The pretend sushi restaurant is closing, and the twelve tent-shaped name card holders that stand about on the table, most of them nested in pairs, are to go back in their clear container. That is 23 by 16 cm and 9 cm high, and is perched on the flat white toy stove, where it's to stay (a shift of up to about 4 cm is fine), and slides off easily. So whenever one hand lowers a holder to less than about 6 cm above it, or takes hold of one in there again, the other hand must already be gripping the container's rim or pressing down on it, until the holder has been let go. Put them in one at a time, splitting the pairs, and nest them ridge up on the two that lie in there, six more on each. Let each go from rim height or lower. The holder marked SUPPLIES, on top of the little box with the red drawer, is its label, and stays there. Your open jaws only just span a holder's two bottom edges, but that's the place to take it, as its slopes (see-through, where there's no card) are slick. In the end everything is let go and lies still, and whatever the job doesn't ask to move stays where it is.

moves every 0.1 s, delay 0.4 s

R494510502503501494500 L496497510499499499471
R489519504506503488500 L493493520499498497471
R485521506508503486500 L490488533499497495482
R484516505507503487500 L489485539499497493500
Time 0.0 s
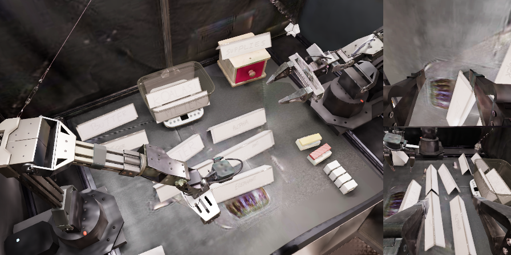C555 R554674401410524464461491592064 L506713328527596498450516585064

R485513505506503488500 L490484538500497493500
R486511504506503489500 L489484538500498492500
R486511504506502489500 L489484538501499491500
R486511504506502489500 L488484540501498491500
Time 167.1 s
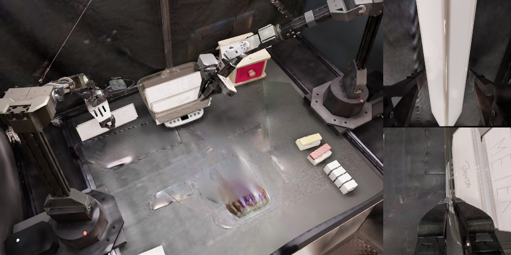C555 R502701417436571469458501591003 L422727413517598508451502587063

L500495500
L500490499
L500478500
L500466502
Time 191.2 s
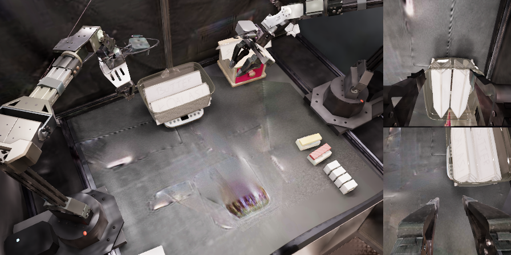C555 R529680428436571470458501591033 L446679408517598508454500589064

hold
hold
hold
hold
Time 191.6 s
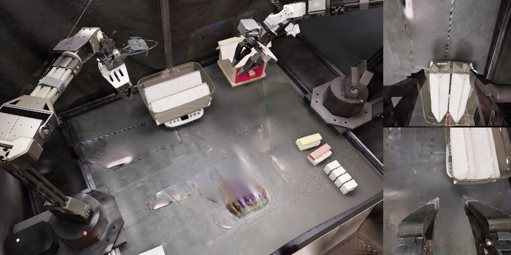C555 R530680429436571470458501591033 L445681408516598507453501588064

hold
hold
hold
hold
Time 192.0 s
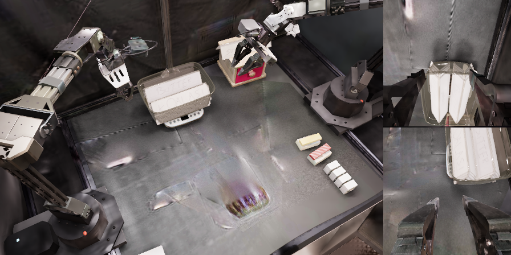C555 R530680429436571470458501591033 L445681408516598507453502588064

hold
hold
hold
hold
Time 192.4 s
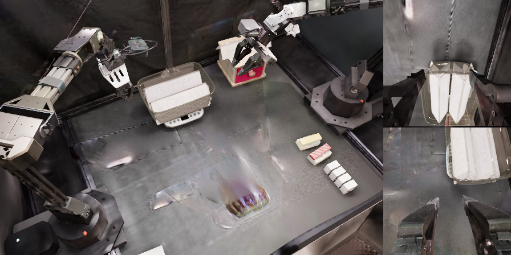C555 R530680429436571470458501591033 L445681408516598507453502588064

hold
hold
hold
hold
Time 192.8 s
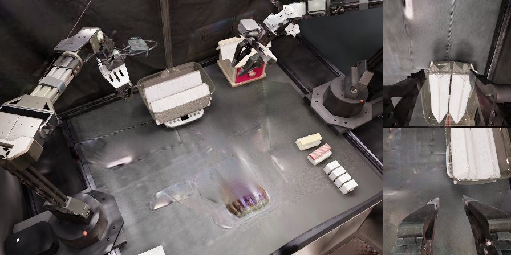C555 R530680429436571470458501591033 L445681408516598507453502588064

done
